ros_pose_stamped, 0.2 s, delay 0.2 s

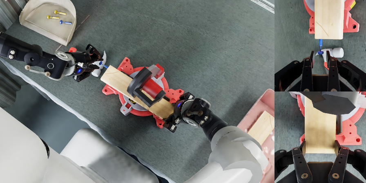R 399 -141 66, 0 34 -94, 100 4 1, 61. L 402 169 94, 56 -18 -81, -82 2 -57, 31. Camera 138 -179 1102, 24 16 -96, 56 -83 0
right_pose: {position: {x: 0.3993, y: -0.1413, z: 0.0663}, orientation: {x: -0.682, y: -0.711, z: -0.124, w: 0.119}}
right_gripper: {position: 0.0608}
left_pose: {position: {x: 0.4019, y: 0.1685, z: 0.0942}, orientation: {x: -0.648, y: 0.697, z: -0.268, w: 0.149}}
left_gripper: {position: 0.0310}

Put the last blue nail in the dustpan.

right_pose: {position: {x: 0.3995, y: -0.1415, z: 0.0664}, orientation: {x: -0.682, y: -0.711, z: -0.124, w: 0.118}}
right_gripper: {position: 0.0199}
left_pose: {position: {x: 0.4079, y: 0.1636, z: 0.0855}, orientation: {x: -0.647, y: 0.698, z: -0.269, w: 0.150}}
left_gripper: {position: 0.0320}
